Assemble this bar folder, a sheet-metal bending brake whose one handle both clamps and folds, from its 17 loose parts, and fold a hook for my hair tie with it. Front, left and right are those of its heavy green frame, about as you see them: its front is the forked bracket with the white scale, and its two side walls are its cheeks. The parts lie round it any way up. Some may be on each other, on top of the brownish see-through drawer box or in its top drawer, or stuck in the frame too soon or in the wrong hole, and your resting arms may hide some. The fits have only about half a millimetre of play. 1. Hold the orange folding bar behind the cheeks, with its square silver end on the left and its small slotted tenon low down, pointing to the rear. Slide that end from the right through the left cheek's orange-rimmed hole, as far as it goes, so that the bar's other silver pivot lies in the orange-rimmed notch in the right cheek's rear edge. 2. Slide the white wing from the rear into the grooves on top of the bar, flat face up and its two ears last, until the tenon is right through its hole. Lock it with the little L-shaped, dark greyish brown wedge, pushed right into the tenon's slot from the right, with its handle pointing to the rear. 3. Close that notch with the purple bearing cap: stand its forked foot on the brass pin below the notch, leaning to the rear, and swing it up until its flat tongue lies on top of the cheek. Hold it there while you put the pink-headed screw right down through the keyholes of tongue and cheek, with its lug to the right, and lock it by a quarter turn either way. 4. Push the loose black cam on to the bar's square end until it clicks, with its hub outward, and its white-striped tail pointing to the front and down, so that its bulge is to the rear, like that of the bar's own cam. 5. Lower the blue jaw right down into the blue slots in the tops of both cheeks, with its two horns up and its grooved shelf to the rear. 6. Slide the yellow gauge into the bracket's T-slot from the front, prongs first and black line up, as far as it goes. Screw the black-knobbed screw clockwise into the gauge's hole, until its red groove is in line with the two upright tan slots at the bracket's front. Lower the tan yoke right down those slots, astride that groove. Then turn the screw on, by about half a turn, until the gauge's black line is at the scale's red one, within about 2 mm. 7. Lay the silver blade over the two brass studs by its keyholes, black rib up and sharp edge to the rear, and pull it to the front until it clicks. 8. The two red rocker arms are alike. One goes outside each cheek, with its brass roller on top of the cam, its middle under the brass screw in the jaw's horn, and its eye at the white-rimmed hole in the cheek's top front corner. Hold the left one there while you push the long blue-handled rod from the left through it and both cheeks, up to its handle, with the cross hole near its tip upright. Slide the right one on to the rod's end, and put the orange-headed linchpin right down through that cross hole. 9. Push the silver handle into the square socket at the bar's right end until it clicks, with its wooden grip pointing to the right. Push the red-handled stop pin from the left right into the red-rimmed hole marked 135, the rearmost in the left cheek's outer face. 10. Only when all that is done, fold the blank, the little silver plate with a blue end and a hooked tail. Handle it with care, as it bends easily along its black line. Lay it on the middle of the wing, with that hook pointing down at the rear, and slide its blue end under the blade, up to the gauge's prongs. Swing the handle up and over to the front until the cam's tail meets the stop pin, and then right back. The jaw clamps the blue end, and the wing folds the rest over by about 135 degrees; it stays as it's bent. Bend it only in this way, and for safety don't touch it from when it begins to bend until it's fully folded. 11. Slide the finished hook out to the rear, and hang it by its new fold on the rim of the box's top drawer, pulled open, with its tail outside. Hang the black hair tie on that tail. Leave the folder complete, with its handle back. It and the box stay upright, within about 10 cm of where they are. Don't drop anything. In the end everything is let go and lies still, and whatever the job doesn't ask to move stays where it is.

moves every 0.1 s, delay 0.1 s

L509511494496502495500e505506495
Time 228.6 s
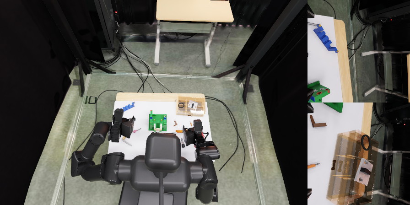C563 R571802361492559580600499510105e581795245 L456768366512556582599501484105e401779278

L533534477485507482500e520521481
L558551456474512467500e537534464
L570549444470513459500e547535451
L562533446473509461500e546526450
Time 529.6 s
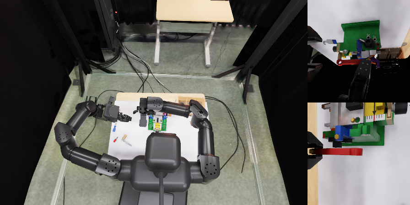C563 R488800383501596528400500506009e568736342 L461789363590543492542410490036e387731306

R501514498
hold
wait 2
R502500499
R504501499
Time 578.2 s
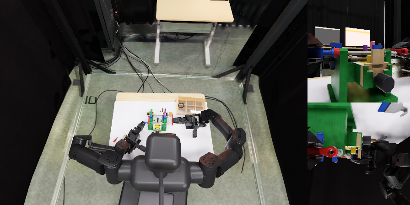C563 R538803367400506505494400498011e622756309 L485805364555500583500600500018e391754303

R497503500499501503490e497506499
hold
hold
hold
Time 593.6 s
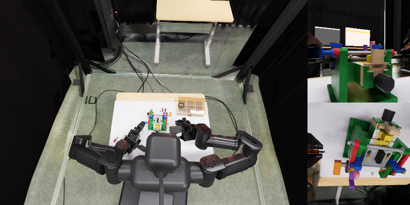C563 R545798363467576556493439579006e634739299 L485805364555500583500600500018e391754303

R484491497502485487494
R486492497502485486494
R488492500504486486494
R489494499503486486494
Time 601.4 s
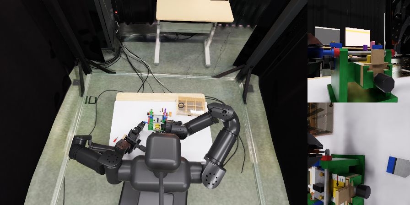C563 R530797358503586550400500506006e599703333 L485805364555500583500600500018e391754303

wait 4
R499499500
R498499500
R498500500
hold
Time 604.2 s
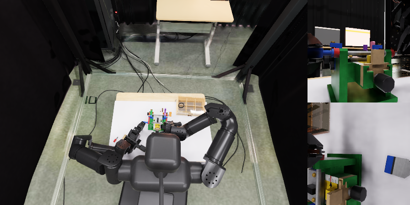C563 R529802359503586551400499507006e597706335 L485805364555500583500600500018e391754303

R500500500
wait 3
R500500500500500500514 L501500499500501500514
R500500500500500500507 L501500499500501500512
R500500500500500500505 L501500500500500500510
hold
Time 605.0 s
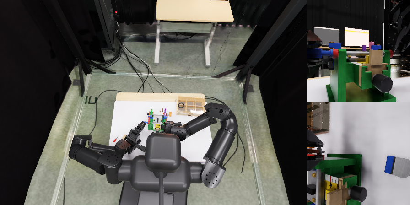C563 R529802359503586551400500507013e597706335 L486805364556500583501600500027e391754304

hold
hold
hold
R500495497 L496500495
R500491494 L492500491
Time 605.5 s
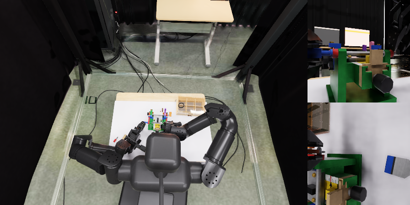C563 R529802358503586551400500507013e597706335 L485805363556500583501600500028e391754303

R499487494 L490501488
R499486494 L492501488
R507477500 L491481484
R514468506 L488461481
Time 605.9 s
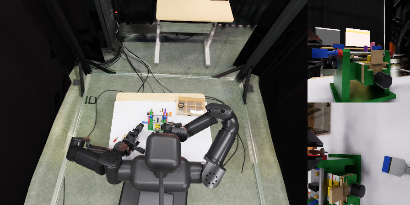C563 R530797355503587550400500506013e601703332 L481803358555500583500600500028e387750297

R518462511 L488450481
R517462511 L489449480
R517462511 L489450480
R517462511 L489450481
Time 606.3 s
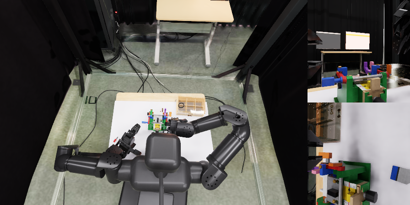C563 R537785358503587549400500506013e610697324 L477785351555500583500600500028e381740284

R510474509 L494469489
R504488506 L498488497
R501497502
R500498501
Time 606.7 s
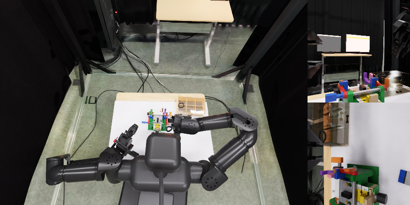C563 R540778360503586550400500506013e615695318 L474775348555500583501600499028e379732270

R500498501
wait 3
R502499502e503501498
R506501506498502503500e508503494
R512502512496503506500e515506489
R519503517494505508500e521510483
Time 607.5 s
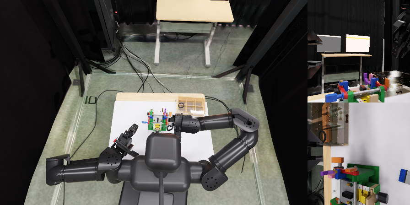C563 R541778361501587549400497507013e618696316 L474775348555500583500600500028e379732270

R524503518492506511500e525513478
R528502518490507515500e528516473
R531500517490508519500e529520469
R532497514491508522500e528523466
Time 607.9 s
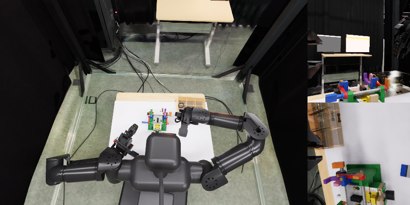C563 R550779367487592538403480515013e627701307 L474775348555500583500600500028e379732270

R532494510491508525500e526525464
R531489507492508527500e523526464
R531485505494508528500e519526465
R529483502496508527500e515525466
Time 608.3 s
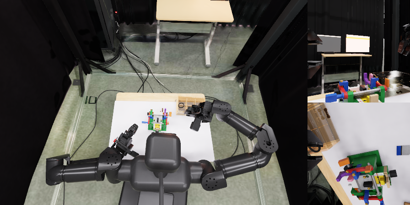C563 R561775370456585529418449527013e637711293 L474775348555500583500600500028e379732270

R527483500498507524500e511523470
R524483499499506521500e508520475
R519486499500505516500e505516481
R513493499500503510500e503510489
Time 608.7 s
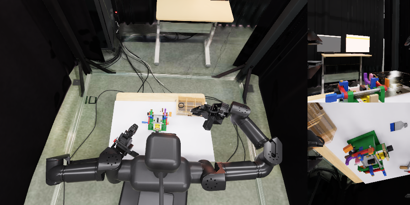C563 R570767369434568532442426534013e641719282 L474775348555500583500600500028e379732270

R505498499500501504500e501504496
hold
hold
hold
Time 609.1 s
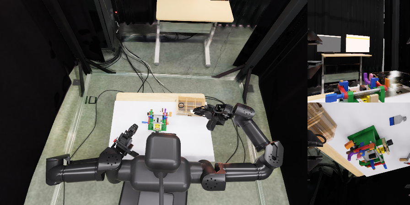C563 R572766369430564533447423535013e642721280 L474775348555500583500600500028e379732270

hold
L501501501e500501503
L502503502498500500500e500503505
L503507504496499499500e500504509
L504511506494499498500e501507513
L507514507493500498500e501508516
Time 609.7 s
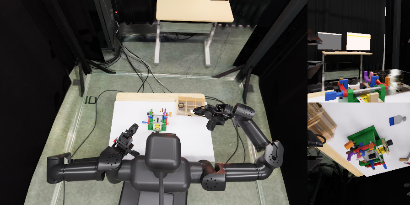C563 R572766369430564533447423535013e642721280 L475778349555503584502600495028e379734273

L508517509492500499500e502508520
L510520510490500499500e503509524
L512523509488500499500e504508527
L514524508487501500500e506507531
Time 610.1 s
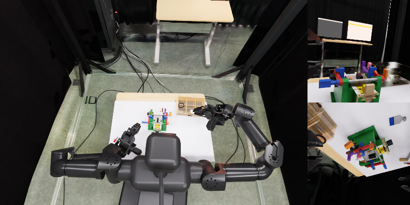C563 R572766369430564533447423535013e642721280 L479785352555513583503598482028e380736281

L515528506486502502500e507505534
L516530504486502503500e509503536
L516531501485503505500e512502538
L516531498484504506500e513498539
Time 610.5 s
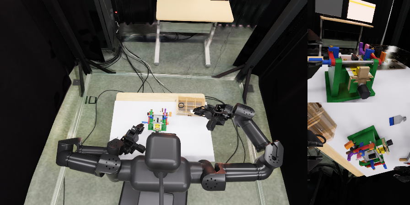C563 R572766369430564533447423535013e642721280 L485797354556532576500592462028e383738295

L514531496484504508500e516495540
L511532493484504510500e519492540
L506531490484504512500e521489539
L501530487485504514500e523485538
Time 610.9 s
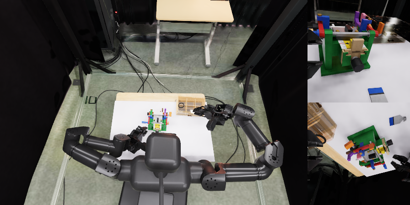C563 R572766369430564533447423535013e642721280 L490811351554556563486579441028e390736310

L496527486486504516500e525482536
L490524485486504517500e526479533
L483520485487503518500e526476530
L477516485488503519500e528474527
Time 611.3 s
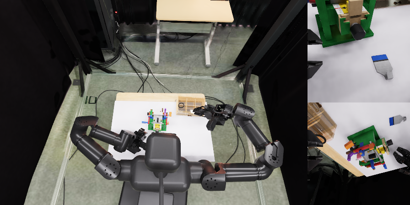C563 R572766369430564533447423535013e642721280 L487822344541579545467559427028e400729325

L473512486489502520500e528474524
L469507488490501521500e529474521
L467502489491501520500e529474517
L466497491493500519500e527473514
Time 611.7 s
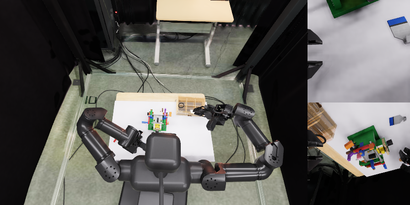C563 R572766369430564533447423535013e642721280 L476826338517594529451534419028e412718334

L464495491494499519500e527476511
L466492492495499518500e526478509
L468490493495498517500e523479506
L472489494496498515500e520482504
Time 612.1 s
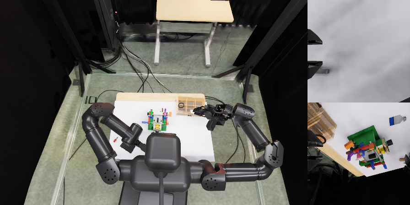C563 R572766369430564533447423535013e642721280 L460824333489597519447511416028e423708338

L476489496498498512500e517484503
L480490497498498510500e513487501
L485492498499499507500e509491501
L491495499499500504500e506494500
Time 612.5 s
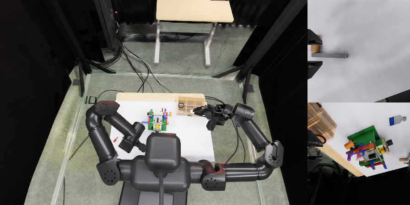C563 R572766369430564533447423535013e642721280 L454820332476596516448502415028e428703339

L495498499e503498500
L498499499
L498500498
hold
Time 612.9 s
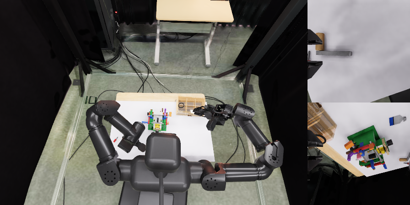C563 R572766369430564533447423535013e642721280 L452819332474595516448500415028e429702339

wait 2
L497506500
L496511502
L495515502
L495515501500500501500
L495514500e507509505
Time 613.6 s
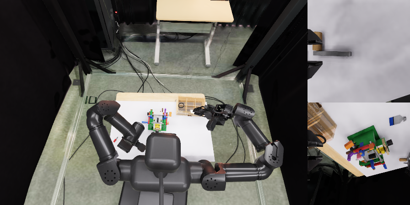C563 R572766369430564533447423535013e642721280 L451823333474595516448500415028e429704340

L495514501e506508504
L495515502
L495514501
L496513500
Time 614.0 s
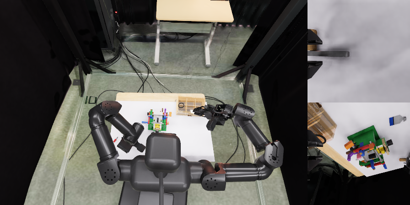C563 R572766369430564533447423535013e642721280 L449829334473595516448500415028e431708342

L497510500
L498507500
L499503500
L500502499
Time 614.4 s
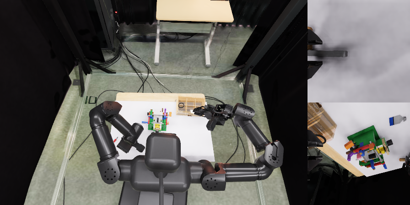C563 R572766369430564533447423535013e642721280 L448832334473595516448500415028e431710342

L500501499500500500472
L500501499500500500472
L500501499500500500483
L500501499500500500492
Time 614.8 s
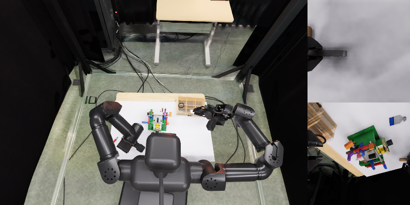C563 R572766369430564533447423535013e642721280 L448832334473595517448500415009e431711342

L500501499500500500492
L500501499500500500492
L500495499
L500489499
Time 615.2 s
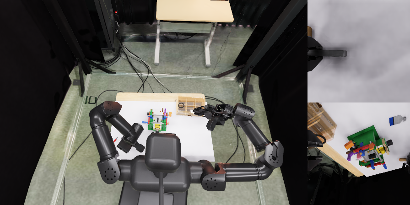C563 R572766369430564533447423535013e642721280 L448832334473595517448500415010e431710342

L500486500
L500486500
L500470500
L500454500
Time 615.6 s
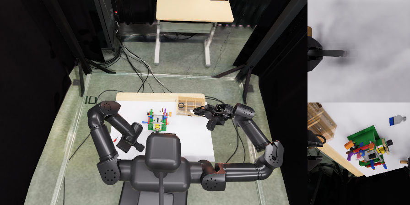C563 R572766369430564533447423535013e642721280 L447826334473595516448500415010e429704339

L502447502
L502447501
L502447502
L502446503e489447447
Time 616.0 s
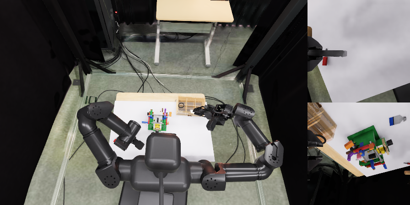C563 R572766369430564533447423535013e642721280 L447806333473595515448499414010e424685327

L501446503e488451439
L499446503
L499468503
L500490503
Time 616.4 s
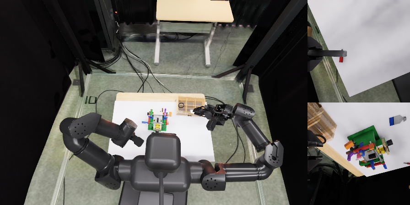C563 R572766369430564533447423535013e642721280 L448784334473595517448500415010e419668306

hold
hold
L502500501e501500502
L508501506499502499491e503501505
L517501514500505498491e505502509
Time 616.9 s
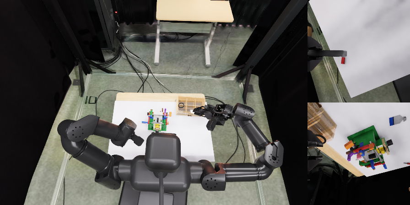C563 R572766369430564533447423535013e642721280 L448784334474595517447500415010e418667304

L525501521501509497491e507504514
L534501525500512496491e508507518
L541502529500514496491e510509523
L549502532501516495491e513512527
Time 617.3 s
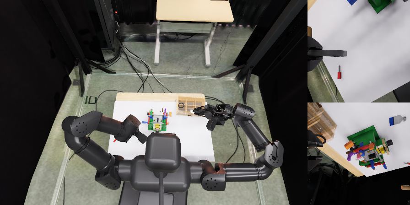C563 R572766369430564533447423535013e642721280 L460785343480596520436503423010e421669310

L555502532501518494491e514515529
L560502532501519494491e515518530
L564502532501520495491e517522532
L567501530502522495491e518526533
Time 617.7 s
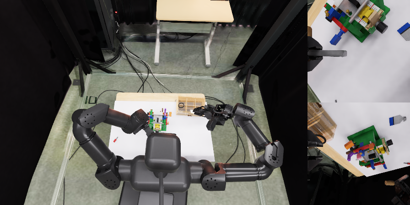C563 R572766369430564533447423535013e642721280 L486785358495596526416510446010e427677323

L568501528503522495491e518529532
L567501526503522496491e519533531
L565501526504521497491e519537530
L561501526506519497491e519540528
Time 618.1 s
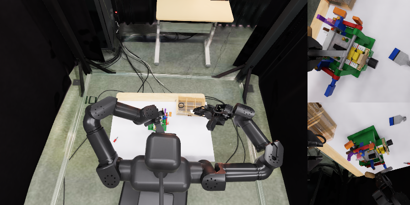C563 R572766369430564533447423535013e642721280 L509785367508595530405516473010e434687333

L556502525506518498491e519542524
L550503525507515499491e519543521
L544504528508512499491e519544518
L537506528508510500491e518545514
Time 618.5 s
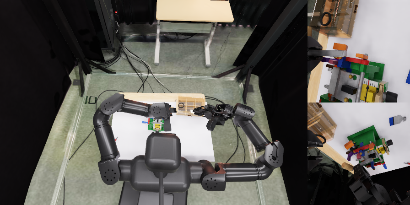C563 R572766369430564533447423535013e642721280 L530786378517591537402519499010e442704343

L528508529508507501491e517545511
L521510529507504502491e516544507
L514513528507502503491e516542504
L507515527506500504492e515540502
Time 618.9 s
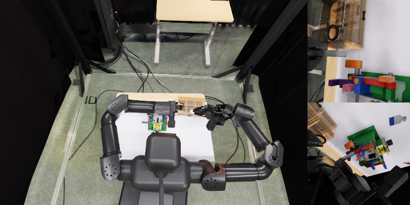C563 R572766369430564533447423535013e642721280 L541789390518586547402515511010e448721347

L501518525505498505492e514537500
L497519522504497505491e512533498
L494519518503497505492e511529497
L493518515503497505492e509524496
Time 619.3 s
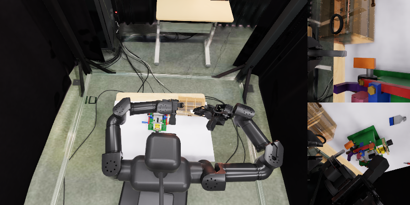C563 R572766369430564533447423535013e642721280 L540796400511583554401506510010e453735347

L493515511502497505492e508519497
L494512507501498503491e506514497
L497507504500498501492e503508498
L499503501e502504499
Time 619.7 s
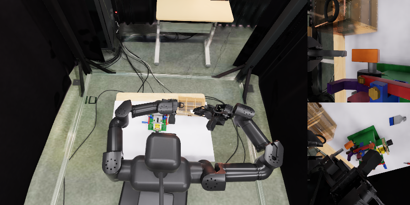C563 R572766369430564533447423535013e642721280 L538801404504582557400500507010e456742345

hold
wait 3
L500501499
L500501498
L500501497
